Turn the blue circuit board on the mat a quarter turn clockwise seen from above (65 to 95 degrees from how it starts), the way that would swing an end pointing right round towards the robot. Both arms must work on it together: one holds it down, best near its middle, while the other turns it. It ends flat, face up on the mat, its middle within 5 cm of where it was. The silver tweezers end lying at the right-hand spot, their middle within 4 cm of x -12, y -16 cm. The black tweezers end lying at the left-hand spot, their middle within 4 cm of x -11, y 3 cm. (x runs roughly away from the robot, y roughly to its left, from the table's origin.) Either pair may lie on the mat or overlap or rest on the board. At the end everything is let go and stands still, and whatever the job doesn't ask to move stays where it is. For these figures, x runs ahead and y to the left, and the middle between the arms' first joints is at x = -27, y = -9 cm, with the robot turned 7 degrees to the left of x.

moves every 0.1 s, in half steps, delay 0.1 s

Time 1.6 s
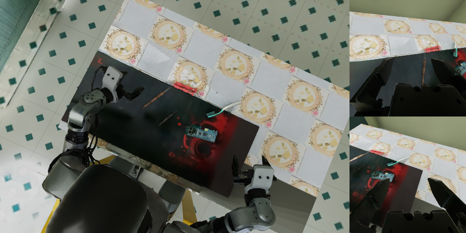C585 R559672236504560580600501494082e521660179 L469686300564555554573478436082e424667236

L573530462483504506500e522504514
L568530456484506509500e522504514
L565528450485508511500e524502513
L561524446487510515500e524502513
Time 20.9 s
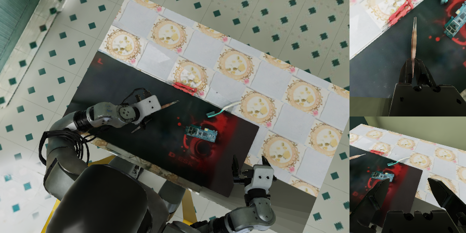C585 R559672236504560580600501494082e521660179 L483697274550584519537499407007e421656255

L527502426501544502495
L527502426501544502495
L529502425499544503495
L527500426499546503495
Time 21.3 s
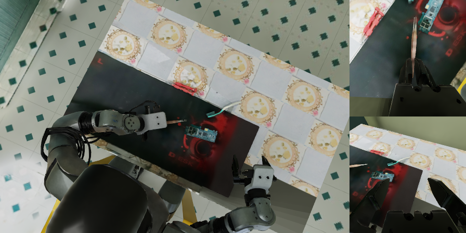C585 R559672236504560580600501494082e521660179 L489696261554584505511499401007e424656257

L525502425499544503495
L525502425501544502495
L527502424500544500495e542494520
L526510427501544502495e544492519
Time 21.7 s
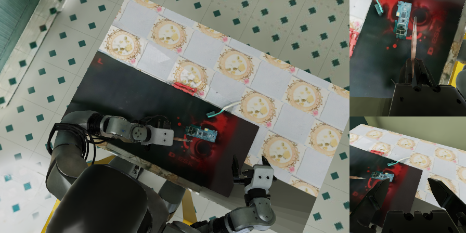C585 R559672236504560580600501494082e521660179 L494695249553584491484500401007e430656260

L522518428497540503495
L513520448497528503495
L506530475501514502495
L505536487500508500495
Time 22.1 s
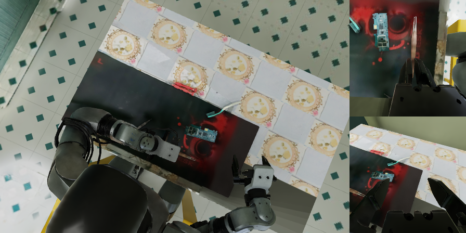C585 R559672236504560580600501494082e521660179 L497697239550584479463499407007e437655263

L507536490500506500495
L505532491
L504526494502504499495
L504520494
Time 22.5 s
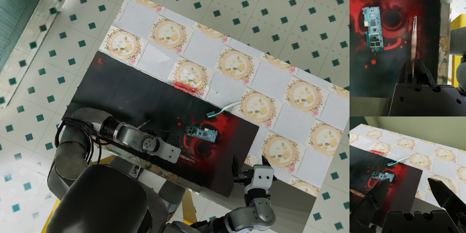C585 R559672236504560580600501494082e521660179 L498703238548585478460499408007e437655263

L504518494
L503518497
L503518497
L503518497
